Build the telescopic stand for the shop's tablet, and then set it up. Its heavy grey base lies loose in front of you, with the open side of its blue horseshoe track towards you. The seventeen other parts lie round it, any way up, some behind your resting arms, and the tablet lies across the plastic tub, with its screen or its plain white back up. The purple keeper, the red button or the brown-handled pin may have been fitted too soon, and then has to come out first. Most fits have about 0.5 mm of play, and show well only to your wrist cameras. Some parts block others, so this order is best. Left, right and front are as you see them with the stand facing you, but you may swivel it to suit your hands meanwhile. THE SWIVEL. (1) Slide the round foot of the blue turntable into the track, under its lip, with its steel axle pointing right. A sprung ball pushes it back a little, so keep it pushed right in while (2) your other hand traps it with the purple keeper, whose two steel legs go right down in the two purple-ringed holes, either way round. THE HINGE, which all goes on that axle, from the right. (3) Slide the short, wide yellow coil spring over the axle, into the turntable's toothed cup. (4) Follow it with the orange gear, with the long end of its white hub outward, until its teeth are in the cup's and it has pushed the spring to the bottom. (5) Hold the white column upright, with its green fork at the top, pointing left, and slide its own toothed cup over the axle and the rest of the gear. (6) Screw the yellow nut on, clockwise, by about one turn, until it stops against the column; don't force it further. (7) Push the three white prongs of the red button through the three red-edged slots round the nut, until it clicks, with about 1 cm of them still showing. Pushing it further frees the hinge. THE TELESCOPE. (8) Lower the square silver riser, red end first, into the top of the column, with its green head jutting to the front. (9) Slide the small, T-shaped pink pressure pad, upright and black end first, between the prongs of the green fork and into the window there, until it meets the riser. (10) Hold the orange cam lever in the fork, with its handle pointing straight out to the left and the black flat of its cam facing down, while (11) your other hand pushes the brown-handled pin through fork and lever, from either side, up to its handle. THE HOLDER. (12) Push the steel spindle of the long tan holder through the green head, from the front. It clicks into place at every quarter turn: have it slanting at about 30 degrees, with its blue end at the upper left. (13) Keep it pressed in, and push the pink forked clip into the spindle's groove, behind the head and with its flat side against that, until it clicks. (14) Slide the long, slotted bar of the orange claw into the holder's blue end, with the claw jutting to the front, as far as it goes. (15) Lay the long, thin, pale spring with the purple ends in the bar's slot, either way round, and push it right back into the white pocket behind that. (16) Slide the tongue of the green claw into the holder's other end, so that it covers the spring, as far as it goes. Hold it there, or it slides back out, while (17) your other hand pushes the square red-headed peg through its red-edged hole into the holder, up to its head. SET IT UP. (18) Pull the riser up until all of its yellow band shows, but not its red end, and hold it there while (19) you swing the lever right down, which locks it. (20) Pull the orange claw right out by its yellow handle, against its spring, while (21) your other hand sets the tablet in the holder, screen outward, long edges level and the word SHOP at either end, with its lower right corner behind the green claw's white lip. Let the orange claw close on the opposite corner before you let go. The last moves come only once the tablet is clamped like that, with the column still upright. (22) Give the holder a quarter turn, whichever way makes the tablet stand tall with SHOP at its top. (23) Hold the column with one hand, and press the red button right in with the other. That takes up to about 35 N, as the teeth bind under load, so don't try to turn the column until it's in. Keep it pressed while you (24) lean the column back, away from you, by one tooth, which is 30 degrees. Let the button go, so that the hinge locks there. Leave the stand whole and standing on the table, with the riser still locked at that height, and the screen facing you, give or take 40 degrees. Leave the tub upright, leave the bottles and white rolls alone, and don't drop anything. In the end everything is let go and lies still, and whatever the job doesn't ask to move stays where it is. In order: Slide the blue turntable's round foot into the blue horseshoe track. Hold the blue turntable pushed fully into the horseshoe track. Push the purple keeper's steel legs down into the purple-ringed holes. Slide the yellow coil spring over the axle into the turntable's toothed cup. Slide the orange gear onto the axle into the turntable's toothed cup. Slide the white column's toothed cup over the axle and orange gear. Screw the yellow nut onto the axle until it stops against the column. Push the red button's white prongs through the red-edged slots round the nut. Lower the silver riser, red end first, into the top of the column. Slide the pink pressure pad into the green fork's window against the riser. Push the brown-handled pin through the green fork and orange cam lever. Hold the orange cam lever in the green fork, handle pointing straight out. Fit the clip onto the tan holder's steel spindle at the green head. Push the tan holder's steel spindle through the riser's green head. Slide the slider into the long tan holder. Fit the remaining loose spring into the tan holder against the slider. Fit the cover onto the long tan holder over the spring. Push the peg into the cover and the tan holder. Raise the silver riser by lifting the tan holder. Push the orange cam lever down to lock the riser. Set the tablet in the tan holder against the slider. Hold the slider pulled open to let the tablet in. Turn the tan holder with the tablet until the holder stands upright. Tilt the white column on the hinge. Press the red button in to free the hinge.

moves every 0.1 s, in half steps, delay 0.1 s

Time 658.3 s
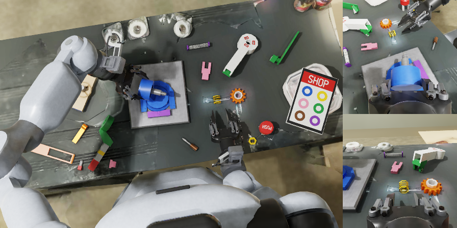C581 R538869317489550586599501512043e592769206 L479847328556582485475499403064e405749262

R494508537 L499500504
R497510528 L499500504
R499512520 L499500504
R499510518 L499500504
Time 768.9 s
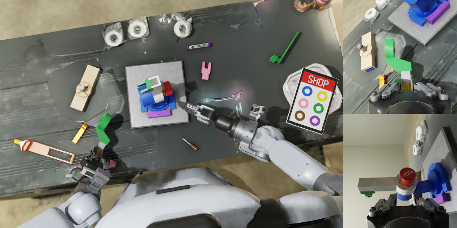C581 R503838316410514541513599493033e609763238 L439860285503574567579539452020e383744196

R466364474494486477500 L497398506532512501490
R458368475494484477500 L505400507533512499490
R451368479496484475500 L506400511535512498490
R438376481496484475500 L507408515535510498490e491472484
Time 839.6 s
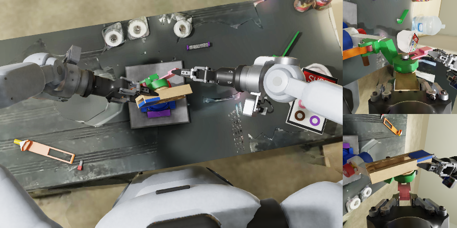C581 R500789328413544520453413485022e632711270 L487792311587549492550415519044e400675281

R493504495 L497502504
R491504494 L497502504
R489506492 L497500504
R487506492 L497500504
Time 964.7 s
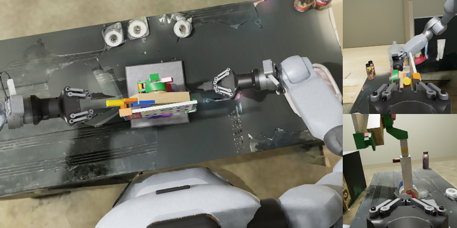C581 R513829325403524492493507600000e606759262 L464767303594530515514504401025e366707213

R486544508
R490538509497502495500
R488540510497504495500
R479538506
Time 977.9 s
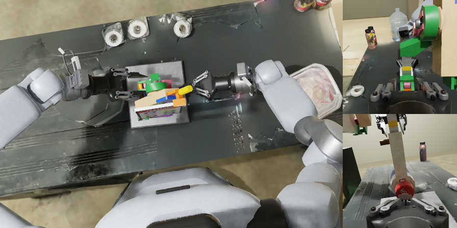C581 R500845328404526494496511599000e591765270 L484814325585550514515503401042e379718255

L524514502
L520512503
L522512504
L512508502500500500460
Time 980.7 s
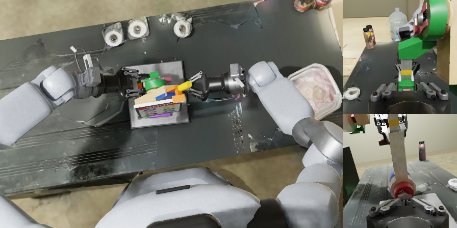C581 R495845328404527495498511599000e591765269 L489817326586550513515500401030e383721259

R485494493
R485494491
R485494491
R485494493
R485494493
R485494493
R485494491
R485494491
R485494493
R485494493
R485494493 L498500510490500498490
R485494491 L497502520480500497490
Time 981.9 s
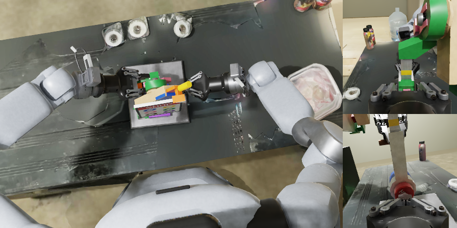C581 R495845328404527495498511599000e591765269 L488817327586550512516497401030e384722260

R485494491 L496502526478502498490
R485494493 L496504526478502498490
R485494493 L496504526478500496490
R485494493 L494506525478500496490
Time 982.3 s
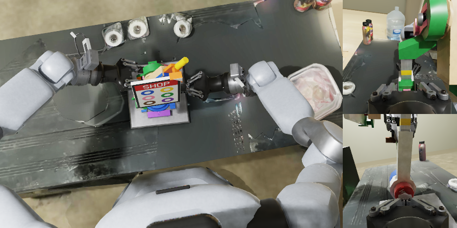C581 R495845328404527495498511599000e591765269 L488817331587549504515482403030e389723265

R485494491 L494508523476500496490
R485494491 L496508524476500496490
R485494493 L494508523478500496490
R485494493 L496510524478500498490
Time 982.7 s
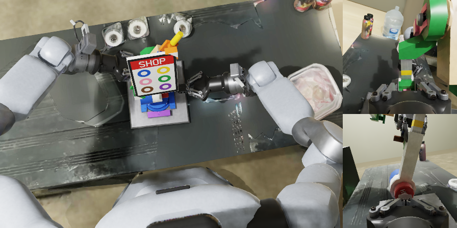C581 R495845328404527495498511599000e591765269 L487819337588546495514463408030e398727273

R485494493 L496510522478500498490
R485494491 L494512521478500496490
R497496493 L494508513486500498490
R511496498 L497504506
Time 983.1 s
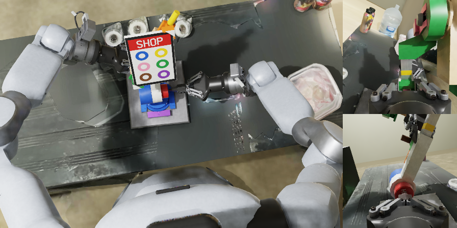C581 R495844327404527495498511599000e591765269 L487820340589544489514451414030e406731277

R508498499
R510500502
R513498504
R517500507
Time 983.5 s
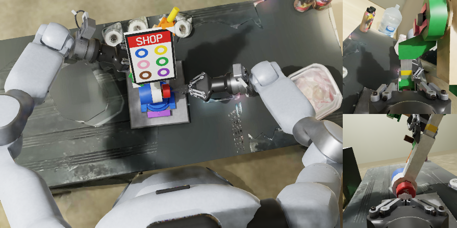C581 R498845327404526493496511599000e591765269 L487820341589543489513450415030e408732278

R513498506
R511500506
R513500504
R515500507
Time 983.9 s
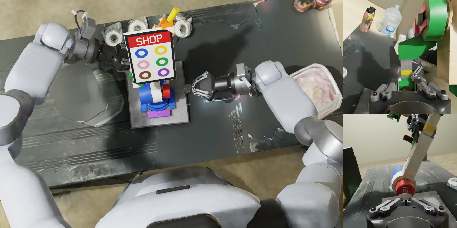C581 R500845327404526493496511599000e592765270 L487820341589543489513450414030e408732278

R515498507
R511498506
R505500505
R501498504
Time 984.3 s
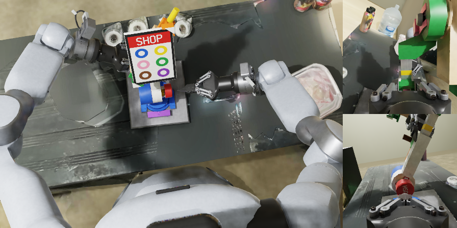C581 R503845328404526493496511599000e592764270 L487820341589543488513450414030e408732278

R499498504
R498496502
R498496502
R498496502
R497498504
R497498504
hold
R512482502498500500520 L500500500500500500514
R524466504498500500520 L500500500500500500514
R534456504502500500516 L479488503500500500512
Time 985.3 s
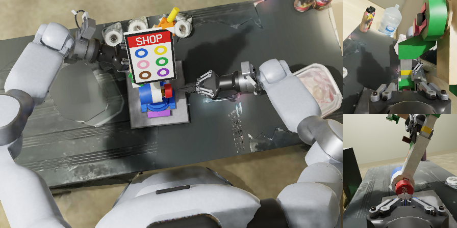C581 R505842329404527494497512599015e595763269 L486821340589544488513450414039e407731278

R531456499502500502505 L459476505
R529456499 L445470511
R529458499 L447472511
R516474499 L454474510
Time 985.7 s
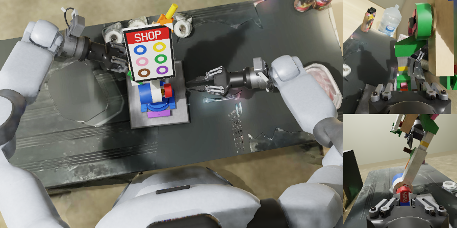C581 R512833329404526494497511599019e602759267 L477816341589544488513450414042e404729277

R504490499 L460478509
R497498495 L468480509
Re507492507 L481488505
Re507490509 L485490506
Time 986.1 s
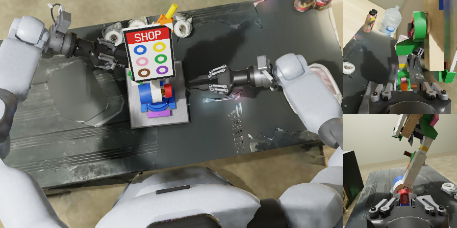C581 R512832329403526494497511599019e604758266 L471813342589544488513450414042e402727277

R502504498 L485488504
L483488505
L485490506
L487490506
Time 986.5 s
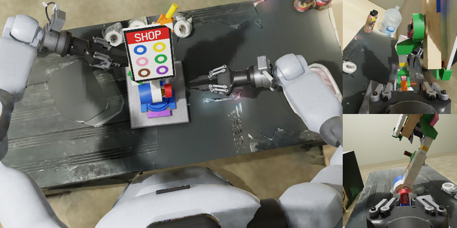C581 R512832329404526494497511599019e605757267 L468812342589544488513450414042e402727277

L487490506
L487490506
L491492505
L497494504
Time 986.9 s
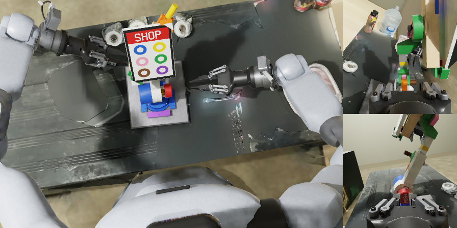C581 R512832329404526494497511599019e605757267 L466811343589544488513450414042e401726277

L502496502
L502496502
L502496502
L502496502
L502496502
L502496502
L502496502
L502496502
L502496502
L502496500
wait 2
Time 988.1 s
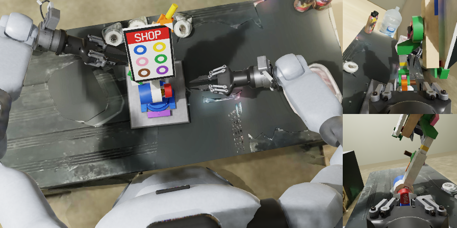C581 R512832329404526494497511599019e605757267 L465810343589544488513450414042e401726277

hold
hold
hold
hold
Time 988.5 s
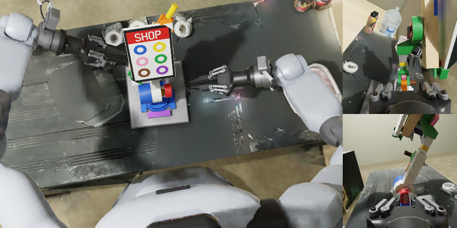C581 R512832329404526494497511599019e605757267 L465810343589544488513450414042e401726277

hold
hold
hold
hold
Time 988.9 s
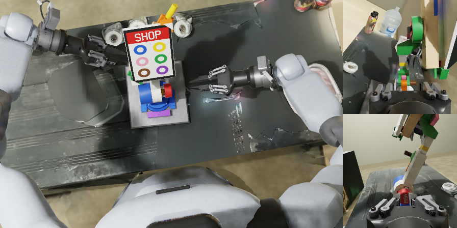C581 R512832329404526494497511599019e605757267 L465810343589544488513450414042e401726277

hold
hold
hold
hold
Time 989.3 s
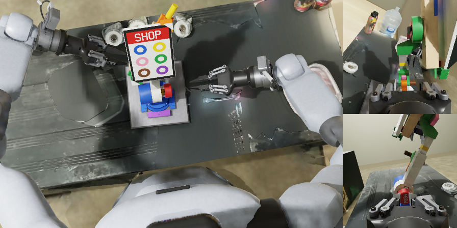C581 R512832329404526494497511599019e605757267 L465810343589544488513450414042e401726277

done
